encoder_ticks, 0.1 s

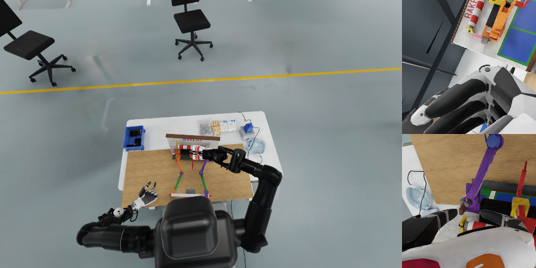R joints 102 -28 -2 87 -119 33 24, 413 -49 303, 19 -35 -92, 11 94 -33, 30, tips -25 118 189, -26 169 196, -32 130 140, -50 131 137, -69 135 136. L joints -11 51 -14 -75 -68 -34 30, 306 278 145, 87 -34 35, 20 -40 -89, 43, tips 25 116 191, 27 177 196, 33 132 138, 50 134 137, 68 137 134. Camera 8 -25 1314, 49 -1 -87, -2 -100 0
3205,1727,2021,3034,695,2419,2317,30,-25,118,189,-26,169,196,-32,130,140,-50,131,137,-69,135,136,1921,2624,1886,1200,1276,1658,2394,43,25,116,191,27,177,196,33,132,138,50,134,137,68,137,134

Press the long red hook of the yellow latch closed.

3191,1583,1997,3171,683,2392,2302,57,-26,112,190,-27,175,197,-32,130,140,-50,131,137,-69,135,136,1921,2624,1887,1200,1276,1658,2394,50,25,116,191,27,177,196,33,132,138,50,134,137,68,137,134
